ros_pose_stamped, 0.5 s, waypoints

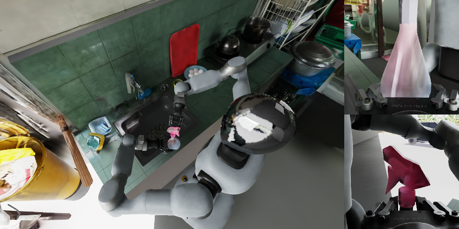R 280 0 240, -40 88 -24, 91 42 1, 29. L 272 -11 92, -72 -66 -23, -67 74 0, 81. Camera 57 308 1064, 32 -43 -85, -80 -60 0
right_pose: {position: {x: 0.2798, y: -0.0001, z: 0.2401}, orientation: {x: -0.423, y: -0.664, z: -0.336, w: 0.517}}
right_gripper: {position: 0.0292}
left_pose: {position: {x: 0.2722, y: -0.0111, z: 0.0917}, orientation: {x: 0.283, y: -0.733, z: 0.224, w: 0.577}}
left_gripper: {position: 0.0812}

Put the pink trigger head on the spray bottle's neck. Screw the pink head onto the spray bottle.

right_pose: {position: {x: 0.2753, y: 0.0001, z: 0.2187}, orientation: {x: -0.415, y: -0.667, z: -0.330, w: 0.523}}
right_gripper: {position: 0.0000}
left_pose: {position: {x: 0.2678, y: -0.0090, z: 0.0900}, orientation: {x: 0.276, y: -0.737, z: 0.214, w: 0.578}}
left_gripper: {position: 0.0409}
